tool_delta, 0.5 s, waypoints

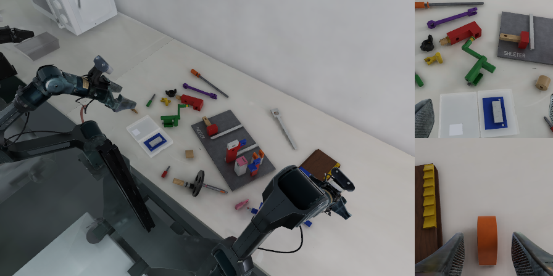R 431 862 387, 64 65 41, 54 1 -84, 42. L -271 645 632, 62 68 39, 60 -10 -79, 100. Camera 907, 0 81 58, 100 0 0

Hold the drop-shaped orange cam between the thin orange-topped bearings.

R500500503500500500499 L500500500
